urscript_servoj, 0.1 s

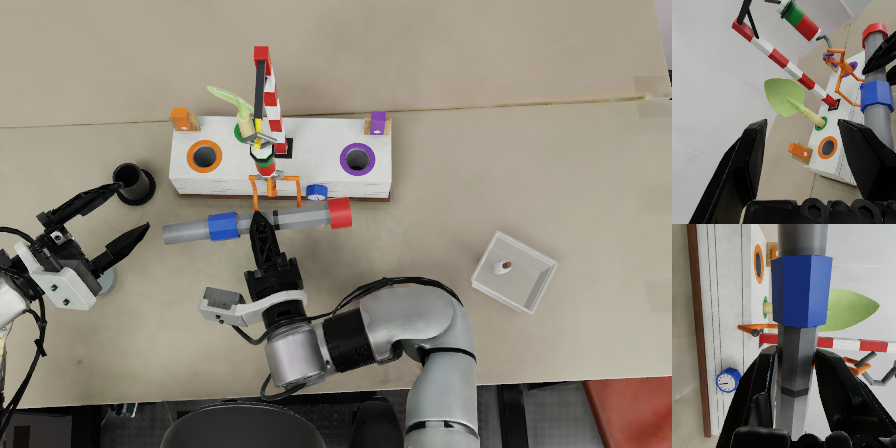R joints -78 -17 87 -18 63 82 -80, 318 42 132, 94 31 -11, 12 1 99, 26. L joints -7 63 12 -4 -25 -25 -48, 305 174 223, 64 -76 -10, -54 -36 -76, 53. Camera 79 -54 924, 29 0 -96, 1 -100 0
servoj([-1.3613, -0.2996, 1.5220, -0.3184, 1.0914, 1.4243, -1.4048]) # right
rq_move(179) # right
servoj([-0.1218, 1.1016, 0.2153, -0.0761, -0.4374, -0.4387, -0.8414]) # left
rq_move(99) # left

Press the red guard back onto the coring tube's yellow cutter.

servoj([-1.3831, -0.3119, 1.5522, -0.3211, 1.0654, 1.3861, -1.3635]) # right
rq_move(255) # right
rq_move(96) # left
